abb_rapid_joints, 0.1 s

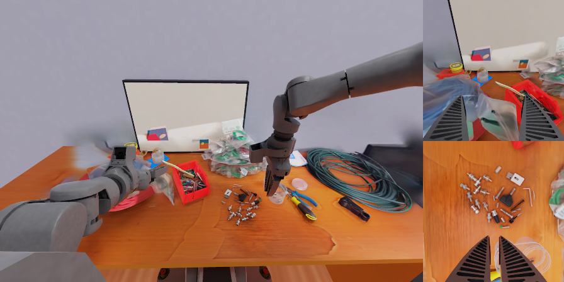R joints 30 -43 -130 -108 45 -48 48, 226 -202 81, 0 0 -100, 100 0 0, 18. L joints 104 1 -5 -160 -3 79 -3, 252 247 171, 88 -1 -48, 0 -100 1, 119. Base. Camera -240 24 575, 86 -1 -50, -1 -100 1
T_ROB_R: MoveAbsJ [29.5,-43.4,-129.7,-108.4,44.5,-48.4,47.8], vmax, fine, tool0;
T_ROB_R: g_MoveTo 18.3;
T_ROB_L: MoveAbsJ [103.7,1.1,-5.4,-160.3,-3.5,79.4,-2.6], vmax, fine, tool0;
T_ROB_L: g_MoveTo 119.0;
Set_base [0.0,0.0,0.0];

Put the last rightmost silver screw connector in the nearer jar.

T_ROB_R: MoveAbsJ [27.9,-43.0,-128.4,-109.4,46.7,-51.1,44.8], vmax, fine, tool0;
T_ROB_R: g_MoveTo 19.3;
Set_base [-0.2,0.0,0.0];
